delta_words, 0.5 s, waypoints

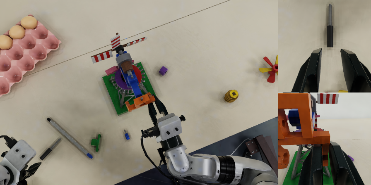R 32 696 185, -39 -1 92, 92 -1 39, 8. L -276 784 39, 31 88 37, 76 0 -65, 26. Camera 829, 0 96 28, 100 0 0

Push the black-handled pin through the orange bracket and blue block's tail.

R right 0 tipaway 0 close 8 L right 14 down 30 away 16 tipnear 3 close 1
